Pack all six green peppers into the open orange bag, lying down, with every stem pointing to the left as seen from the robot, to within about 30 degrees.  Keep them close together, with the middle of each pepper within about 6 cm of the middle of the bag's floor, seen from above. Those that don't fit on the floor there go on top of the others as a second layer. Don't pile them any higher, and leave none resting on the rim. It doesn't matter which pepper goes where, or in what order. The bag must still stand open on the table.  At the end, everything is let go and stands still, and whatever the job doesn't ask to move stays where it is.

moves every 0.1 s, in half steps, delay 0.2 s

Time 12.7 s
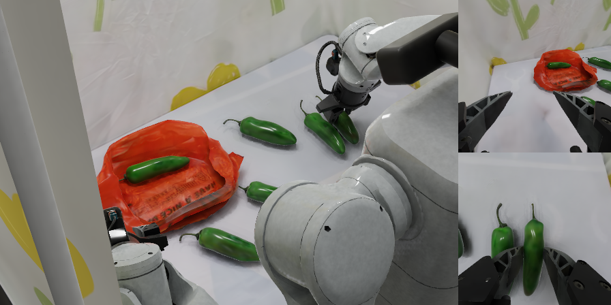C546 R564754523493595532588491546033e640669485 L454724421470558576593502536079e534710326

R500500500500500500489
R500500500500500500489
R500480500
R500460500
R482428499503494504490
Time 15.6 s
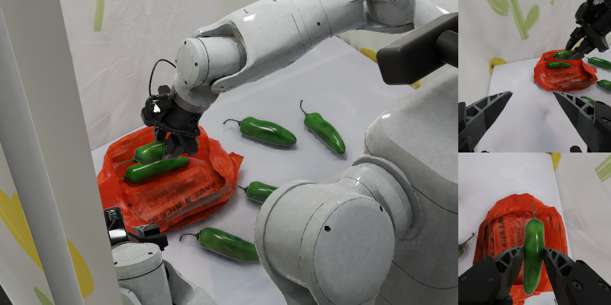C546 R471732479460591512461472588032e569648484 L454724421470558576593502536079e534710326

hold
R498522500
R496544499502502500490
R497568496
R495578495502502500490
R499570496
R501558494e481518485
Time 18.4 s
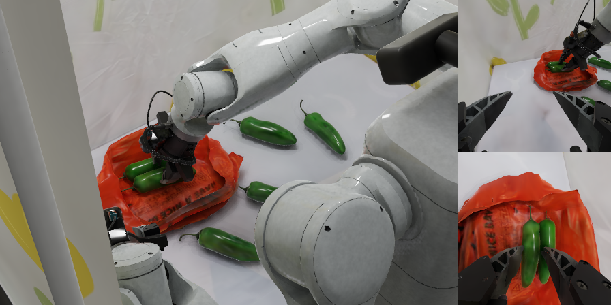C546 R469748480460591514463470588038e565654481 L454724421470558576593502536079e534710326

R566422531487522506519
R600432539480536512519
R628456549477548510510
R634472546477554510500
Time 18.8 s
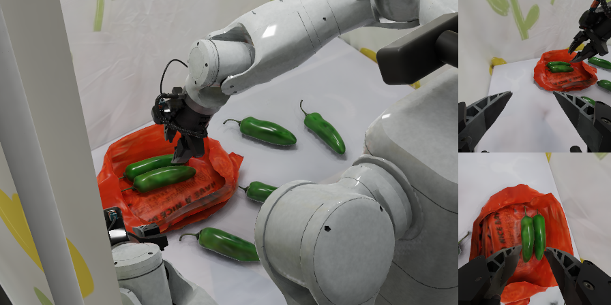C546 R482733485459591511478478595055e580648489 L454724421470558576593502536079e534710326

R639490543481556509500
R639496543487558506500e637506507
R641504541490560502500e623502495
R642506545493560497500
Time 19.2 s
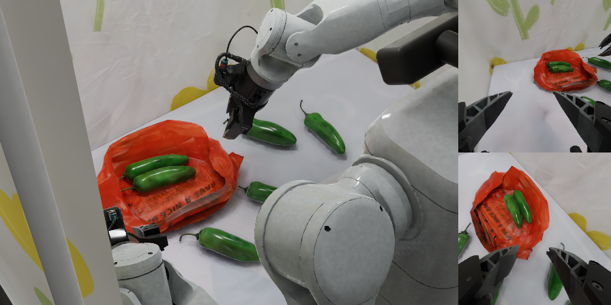C546 R506730494458590516515489598055e607649495 L454724421470558576593502536079e534710326

R641514543493560495500
R641518541493562493500
R626522535492556491500
R609524532492550491500e562518473
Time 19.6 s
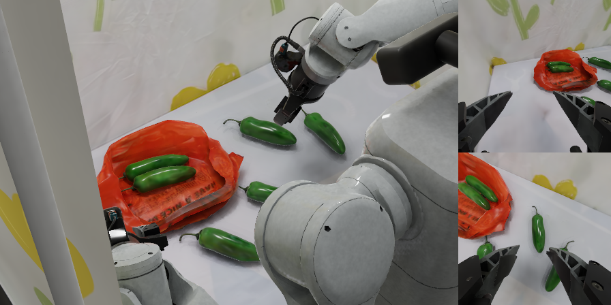C546 R536731503470591528557493582055e628650493 L454724421470558576593502536079e534710326

R577524521495534495500e541520481
R549526512495522497500
R521516504498510498500
R509506503
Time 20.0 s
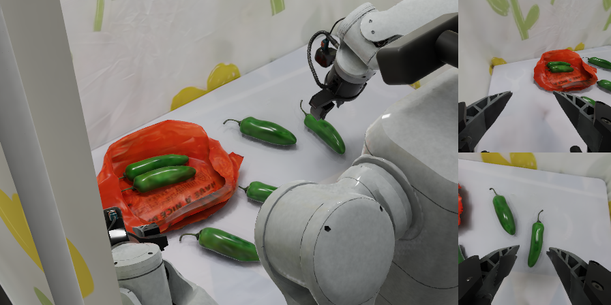C546 R556737509485594531580493560055e640652488 L454724421470558576593502536079e534710326

hold
hold
hold
hold
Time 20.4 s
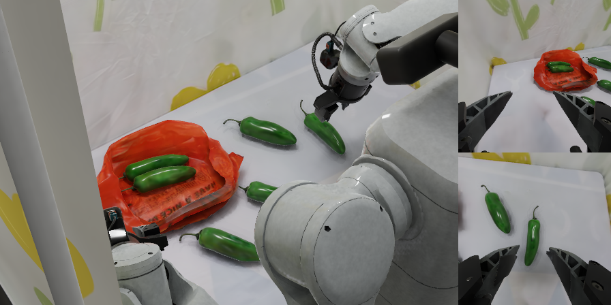C546 R557737509486594531581493559055e641653488 L454724421470558576593502536079e534710326

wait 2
R494518503500502500485
R491536508500502500485
R490552510500502500491
R490558514
R495554509
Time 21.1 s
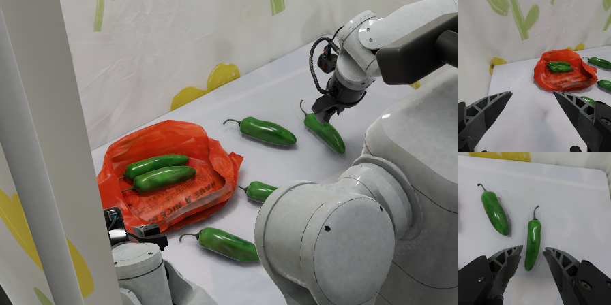C546 R556742511485594532581493558041e639654489 L454724421470558576593502536079e534710326

R497544507
R497532505
R497526505
R498514502
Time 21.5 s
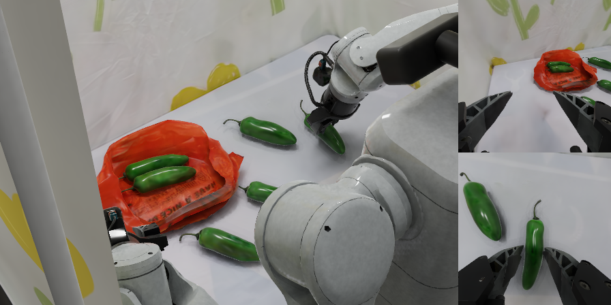C546 R555752513486594532582493557041e635657490 L454724421470558576593502536079e534710326

R498506500
hold
hold
hold
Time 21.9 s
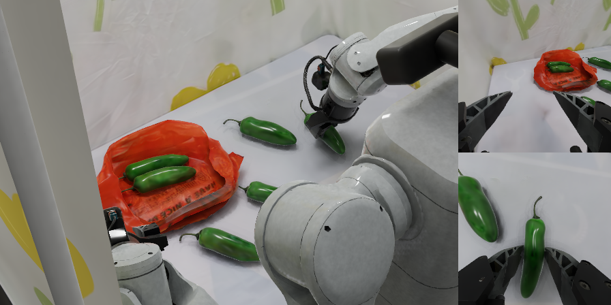C546 R554754513486594532582493557041e634658490 L454724421470558576593502536079e534710326

hold
R498500500500502500480
R500500500500502500480
R502500500500500500486
R502500500500500500487
R500500500500500500488
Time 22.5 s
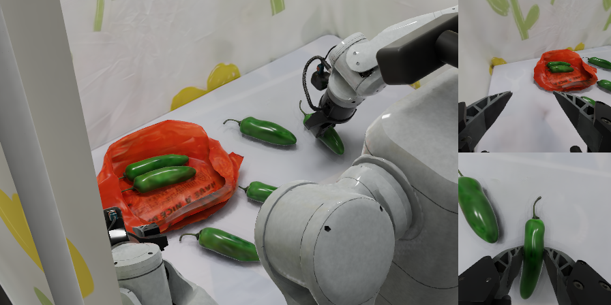C546 R554754513486594532582493557033e634658490 L454724421470558576593502536079e534710326

R500500500
R500478500
R500458500
R479428497503490504490
R462410490505478503490
R420414473509456507490
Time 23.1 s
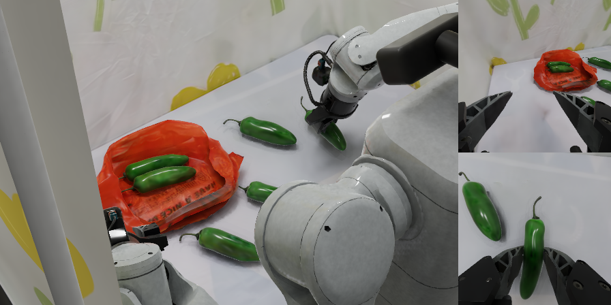C546 R554749512486594531581493558033e634656490 L454724421470558576593502536079e534710326

R389426458512438508490
R374446441509432507490e442508518
R372458439511434504490e428514519
R371476433508438501490
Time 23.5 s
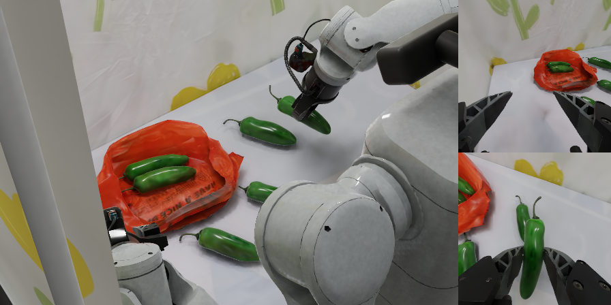C546 R538734506472592529556491582033e630653492 L454724421470558576593502536079e534710326

R373482433508442499490
R373484433510444498490
R372486431511446496490
R372494429513448496490
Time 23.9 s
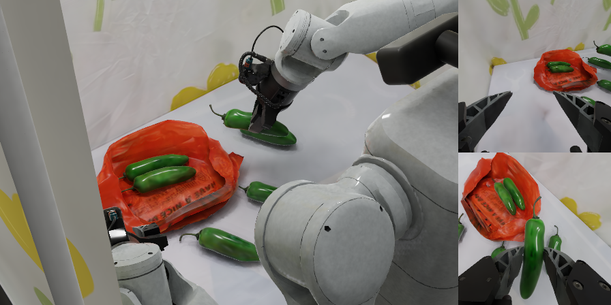C546 R512729492461590520515485598033e611655495 L454724421470558576593502536079e534710326

R374498428513450496490e366464475
R392506438513458496490e378456466
R404506452516464497490
R435514467512476498490
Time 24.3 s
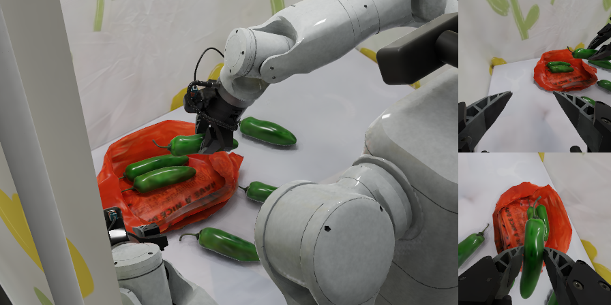C546 R487729477458590512478477595033e587652492 L454724421470558576593502536079e534710326

R458518479508486499490
R481514493504494499490e471482485
R493504497e486482492
R497496507
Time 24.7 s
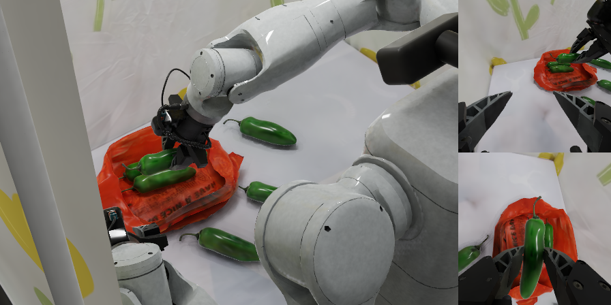C546 R475732470457590510463472588033e573648487 L454724421470558576593502536079e534710326

R498496502
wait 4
R498522498
R497546496500502498490
R499570496
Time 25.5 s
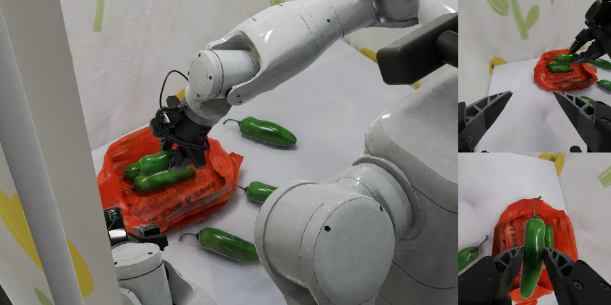C546 R475732471457589512463471588033e571647486 L454724421470558576593502536079e534710326

R499578494e479530485
R501570496e481524485
R500554500
R498540500
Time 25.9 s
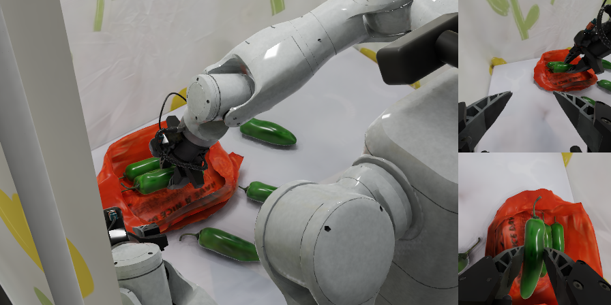C546 R474746470458590512463471588033e568652483 L454724421470558576593502536079e534710326

R500532498
R500518498
R500508500
hold
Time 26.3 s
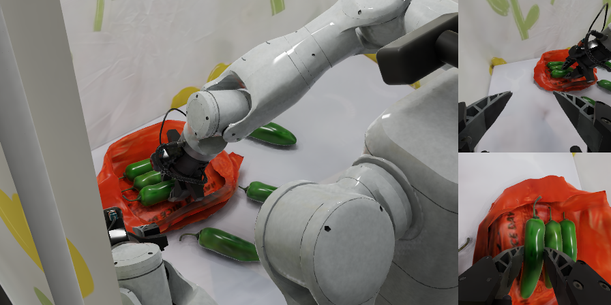C546 R474752470458590512463471588033e566655482 L454724421470558576593502536079e534710326

hold
hold
R500500498498500500514
R500500500498500500506
hold
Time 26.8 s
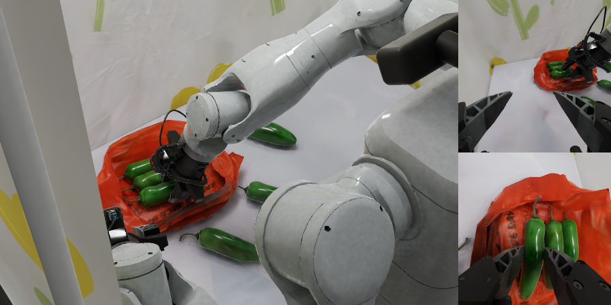C546 R474753470458590512463471588035e566656482 L454724421470558576593502536079e534710326

hold
hold
hold
hold
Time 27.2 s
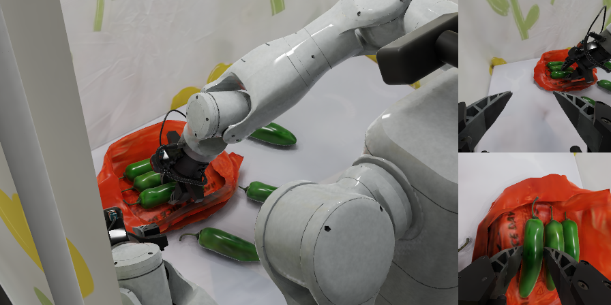C546 R474753470458590511463472589039e566656482 L454724421470558576593502536079e534710326

R500490500
R498480502
R497478505
R495482509
R497476505
R499466504
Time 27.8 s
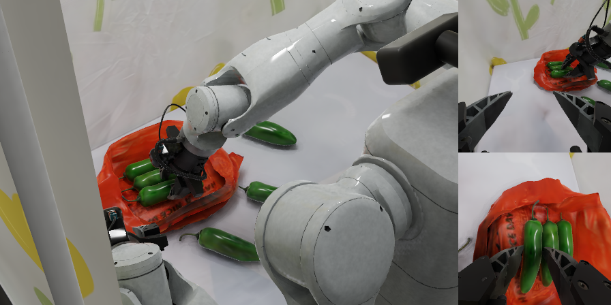C546 R473750471458590511463472589039e567653483 L454724421470558576593502536079e534710326

R514444500496504501500e517456513
R532430498492510499500e534446522
R572428504484522501524
R606436500474532500524
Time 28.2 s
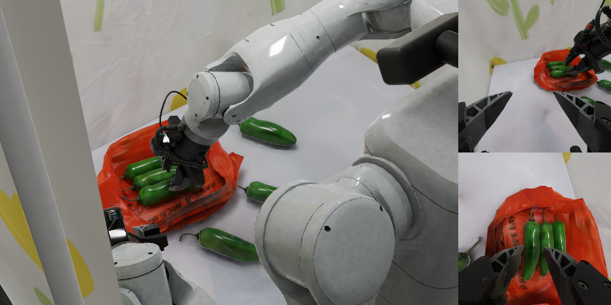C546 R476742471459591510466475590039e571649485 L454724421470558576593502536079e534710326

R632456498472540501513
R635470493474544502500
R641490484478546502500
R643502481482548499500
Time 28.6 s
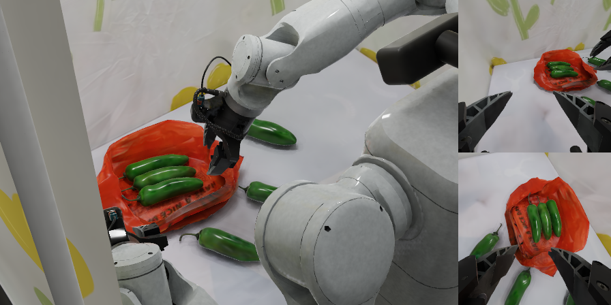C546 R498731471460592505491491599061e592645493 L454724421470558576593502536079e534710326

R628518478487540496500
R608528481493534495500
R572534483495522495500
R543536489495512497500
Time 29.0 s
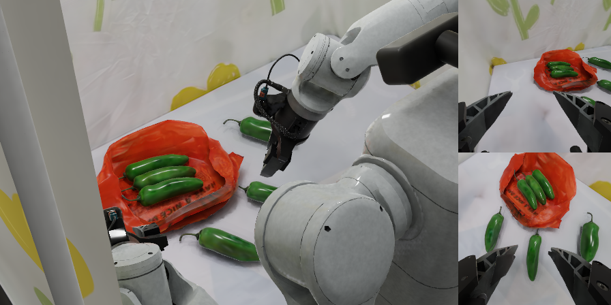C546 R526733468462592508527502596061e615647495 L454724421470558576593502536079e534710326

R519522495
R509508494
hold
hold
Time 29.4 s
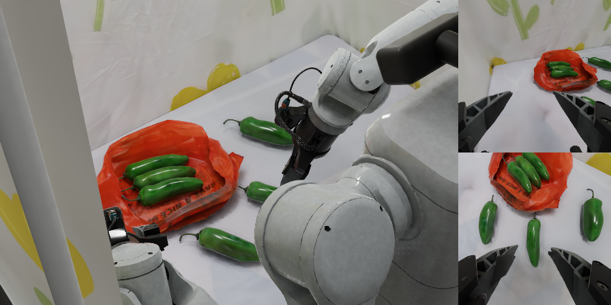C546 R532738467464593508532504595061e619650495 L454724421470558576593502536079e534710326

hold
R497518496500500498500
R491536495
R489552496499500496500
R489560496499500494500
R489554498
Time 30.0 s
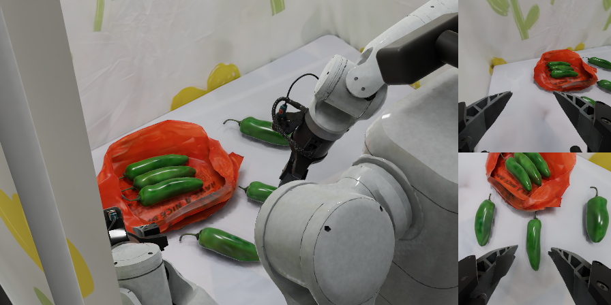C546 R530743467465593509532503595061e616652495 L454724421470558576593502536079e534710326

R491544497
R494532499500498500488e493526497
R496526499500498500488e497524496
R498516498498500498494
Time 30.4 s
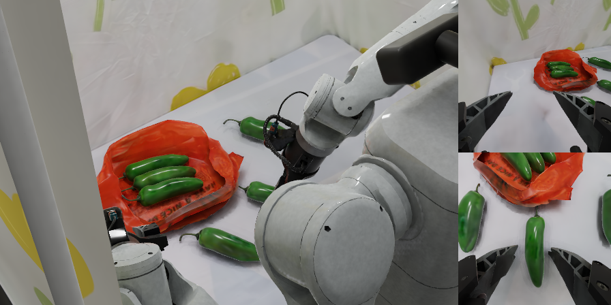C546 R528752467466594509532502595057e611656495 L454724421470558576593502536079e534710326

R500506500
hold
hold
hold
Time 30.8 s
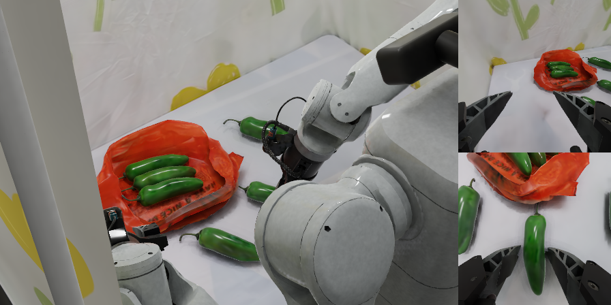C546 R528754467467594508532503595050e611659495 L454724421470558576593502536079e534710326

R498500498500500500470
R498500500500500500470
R500500500500500500482
R500500500500500500487
R500500500500500500487
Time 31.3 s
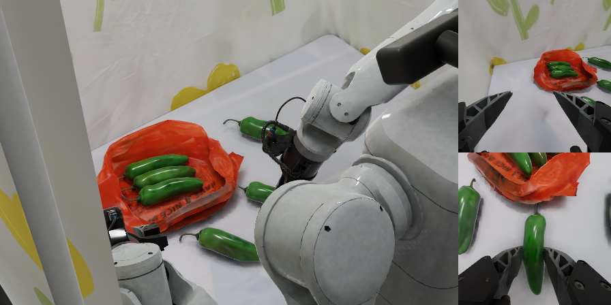C546 R528754467467594508532503595034e611658495 L454724421470558576593502536079e534710326

R500500500500500500487
R500478500
R500458500
R478424500504488510490
R461404495505476517490
R415410490505456519490
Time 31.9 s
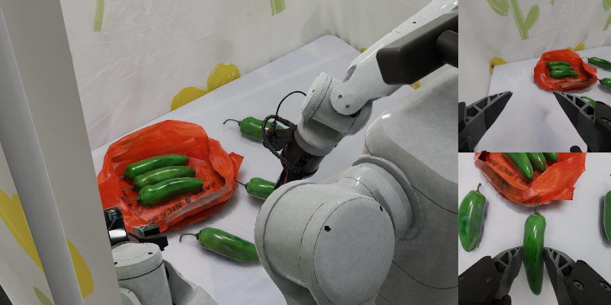C546 R527749466467594507530503595033e611656495 L454724421470558576593502536079e534710326

R382426488505440519490e454488502
R361448496510442508490e402490497
R358468498511450496490
R366484499514458489490
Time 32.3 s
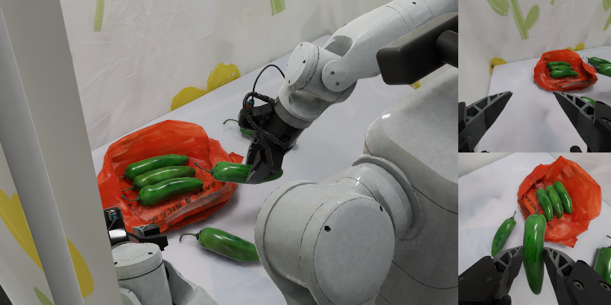C546 R509733463456589496495502600033e606650495 L454724421470558576593502536079e534710326

R381492502516466489490
R417506502513478492490
R446514505509488494490e426464462
R476514504504494497490e462470478
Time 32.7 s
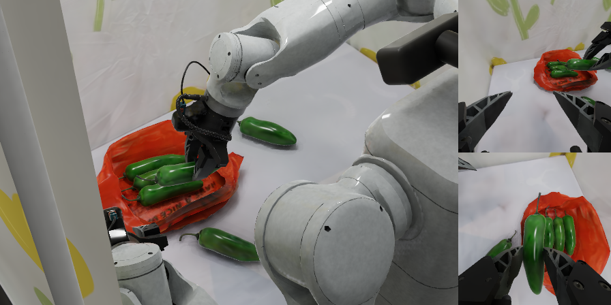C546 R485730462463593492466495594033e580646490 L454724421470558576593502536079e534710326

R493502509
R501498506
R500498502
hold
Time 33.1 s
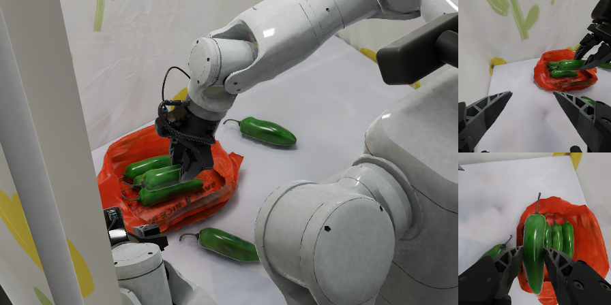C546 R480732463465594492462493592033e572643486 L454724421470558576593502536079e534710326

hold
R498522500
R496544501
R498566498502502498490
R497574496e475532486
R499566494e477526486
